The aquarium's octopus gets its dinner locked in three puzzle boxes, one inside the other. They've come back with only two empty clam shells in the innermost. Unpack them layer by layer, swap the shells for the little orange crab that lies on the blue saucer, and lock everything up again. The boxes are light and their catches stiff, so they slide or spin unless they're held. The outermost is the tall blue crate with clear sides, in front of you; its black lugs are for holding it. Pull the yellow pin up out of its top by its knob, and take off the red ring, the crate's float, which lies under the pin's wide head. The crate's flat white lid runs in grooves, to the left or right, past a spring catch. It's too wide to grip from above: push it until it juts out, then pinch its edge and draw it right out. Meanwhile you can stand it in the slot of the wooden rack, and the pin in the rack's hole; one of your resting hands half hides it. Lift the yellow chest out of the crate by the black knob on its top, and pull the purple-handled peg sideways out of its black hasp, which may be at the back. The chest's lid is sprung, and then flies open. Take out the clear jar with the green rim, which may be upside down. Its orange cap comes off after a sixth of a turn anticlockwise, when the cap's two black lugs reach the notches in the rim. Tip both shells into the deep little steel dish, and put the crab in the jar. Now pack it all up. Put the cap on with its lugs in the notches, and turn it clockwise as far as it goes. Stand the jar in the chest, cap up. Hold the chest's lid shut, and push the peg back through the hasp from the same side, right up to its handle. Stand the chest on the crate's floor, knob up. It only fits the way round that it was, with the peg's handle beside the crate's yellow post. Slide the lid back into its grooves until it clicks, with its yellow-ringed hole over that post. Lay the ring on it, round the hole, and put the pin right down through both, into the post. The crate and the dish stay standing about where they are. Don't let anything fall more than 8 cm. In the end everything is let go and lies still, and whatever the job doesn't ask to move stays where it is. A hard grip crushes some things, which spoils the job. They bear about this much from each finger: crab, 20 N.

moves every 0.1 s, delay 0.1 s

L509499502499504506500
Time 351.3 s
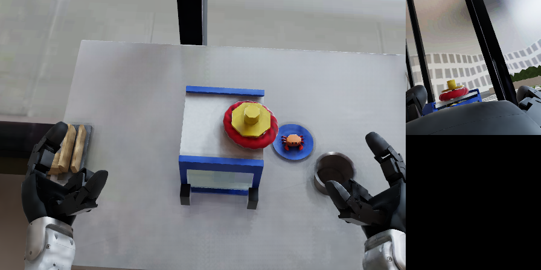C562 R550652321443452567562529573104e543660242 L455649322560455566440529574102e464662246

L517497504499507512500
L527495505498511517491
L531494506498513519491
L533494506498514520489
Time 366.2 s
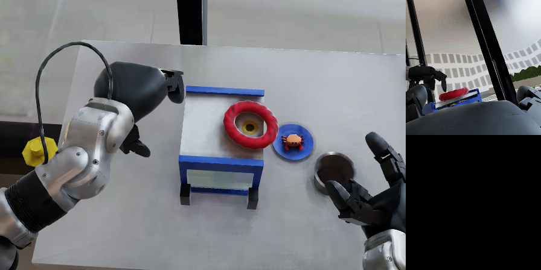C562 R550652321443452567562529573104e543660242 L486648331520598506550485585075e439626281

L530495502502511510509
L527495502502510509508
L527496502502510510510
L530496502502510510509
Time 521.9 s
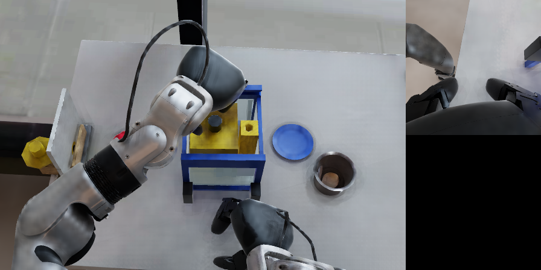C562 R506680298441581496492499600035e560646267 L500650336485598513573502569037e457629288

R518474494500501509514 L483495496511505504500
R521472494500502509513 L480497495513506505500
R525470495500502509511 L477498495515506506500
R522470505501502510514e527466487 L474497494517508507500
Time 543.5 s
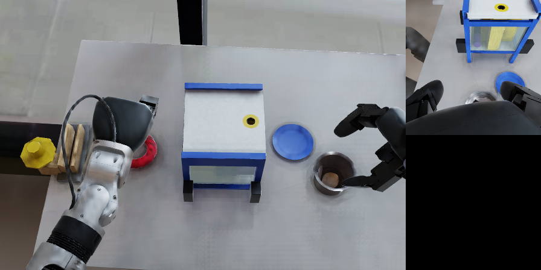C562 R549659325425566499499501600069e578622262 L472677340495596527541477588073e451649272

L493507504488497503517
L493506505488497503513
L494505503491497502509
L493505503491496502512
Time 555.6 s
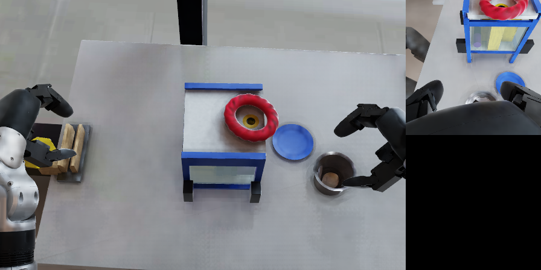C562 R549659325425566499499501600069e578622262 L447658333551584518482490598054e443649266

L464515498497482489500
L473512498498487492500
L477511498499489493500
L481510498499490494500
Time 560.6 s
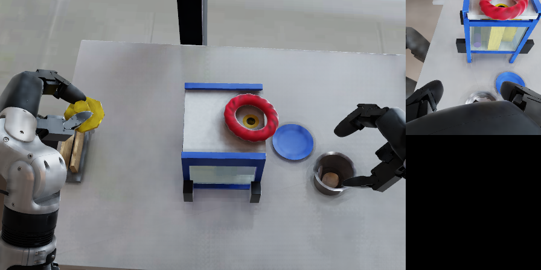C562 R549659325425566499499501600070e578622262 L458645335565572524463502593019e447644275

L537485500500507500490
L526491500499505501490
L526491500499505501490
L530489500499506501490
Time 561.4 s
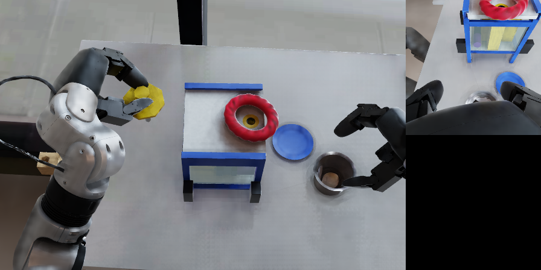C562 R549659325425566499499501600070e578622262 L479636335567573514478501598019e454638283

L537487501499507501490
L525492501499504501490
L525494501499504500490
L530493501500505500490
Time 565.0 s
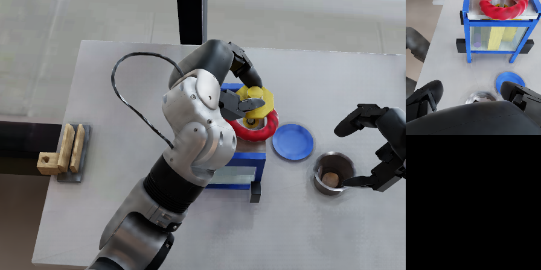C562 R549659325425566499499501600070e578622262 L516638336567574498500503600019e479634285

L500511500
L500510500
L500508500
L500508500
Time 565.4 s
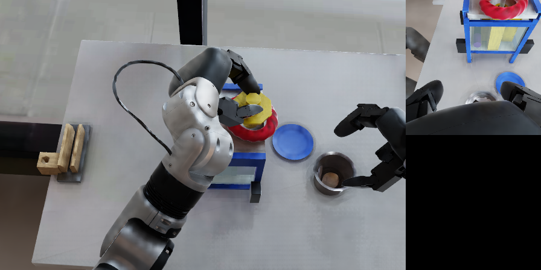C562 R549659325425566499499501600070e578622262 L516642336567574498500503600019e479636284

L501508500
L500509500
L500508500
L500505500
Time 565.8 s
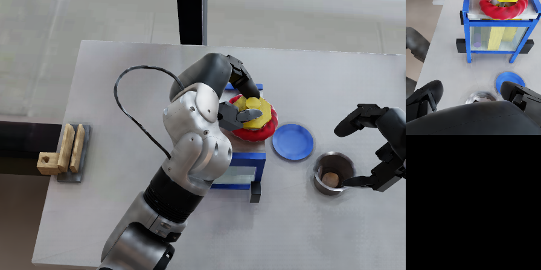C562 R549659325425566499499501600070e578622262 L516645336567574498500503600019e479638283

hold
hold
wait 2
L500501500500500500537
L500501500499500500537
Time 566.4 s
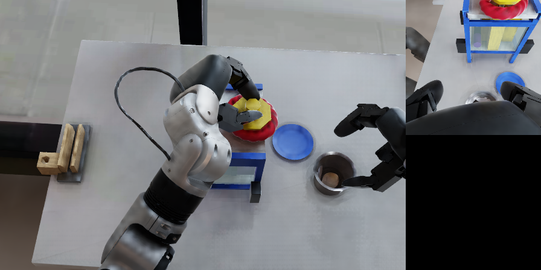C562 R549659325425566499499501600070e578622262 L516645336567574498500502600019e479638283

L500501500499500500528
L500500500499501500519
L500499500500501500513
L501499499500501500509
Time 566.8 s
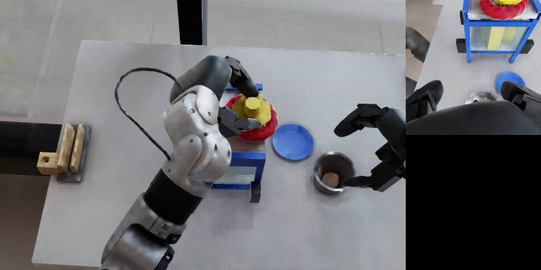C562 R549659325425566499499501600070e578622262 L516645336567574498500503600041e479638283

L501499500500500500507
L500499500500500500506
L500499500500500500506
L500499500500500500505
L491488500500500500505
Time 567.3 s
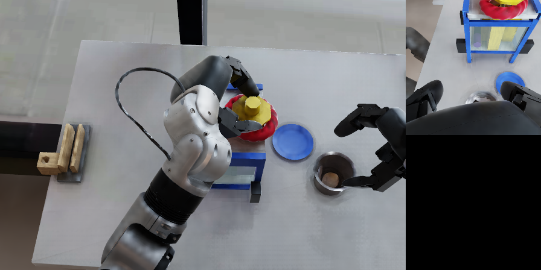C562 R549659325425566499499501600070e578622262 L516645336567574497501503600044e479638283

L481476500500500500505
L471471497501500500505
L468474492501500500505
L475484490
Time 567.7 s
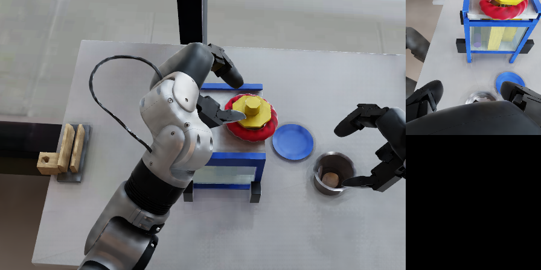C562 R549659325425566499499501600070e578622262 L508638336567574497501504600044e474636286

L484492491
L489498493
L490499496
L490500497
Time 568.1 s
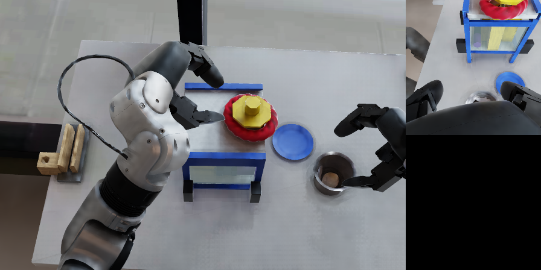C562 R549659325425566499499501600070e578622262 L503634333567574497502503600045e467636286

L491500497
L490500497
L491500498
L493501499
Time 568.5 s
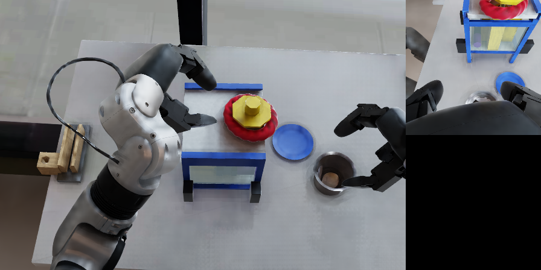C562 R549659325425566499499501600070e578622262 L500634331567574496502503600045e465637286

L496501500
L497501501
L497502501
L497501502
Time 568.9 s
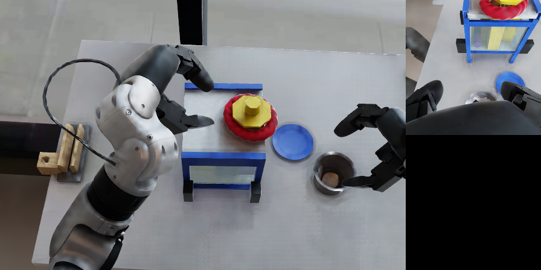C562 R549659325425566499499501600070e578622262 L499634331568574496502503600045e464637286

L497501502
L497501501
L498501501
hold
hold
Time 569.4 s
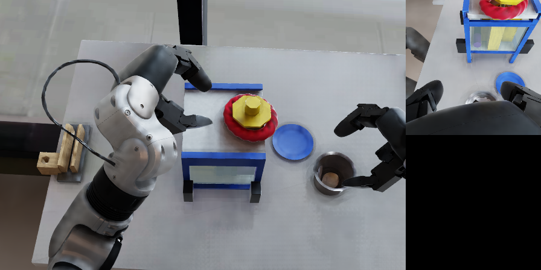C562 R549659325425566499499501600070e578622262 L499634331567574497501503600045e464637286

hold
hold
hold
hold
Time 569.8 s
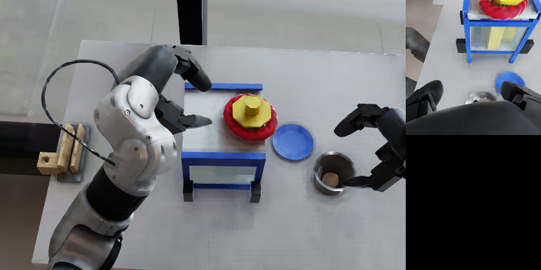C562 R549659325425566499499501600070e578622262 L499634331567574497501503600045e464637286

hold
hold
hold
hold
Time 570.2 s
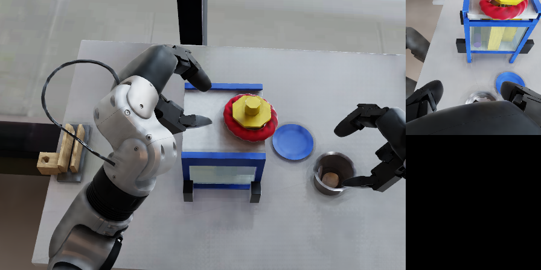C562 R549659325425566499499501600070e578622262 L499634331567574497501503600045e464637286

hold
hold
hold
hold
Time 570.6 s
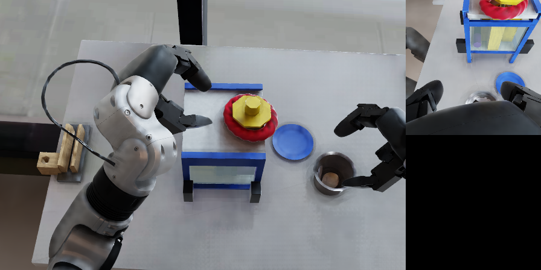C562 R549659325425566499499501600070e578622262 L499634331567574497501503600045e464637286

done
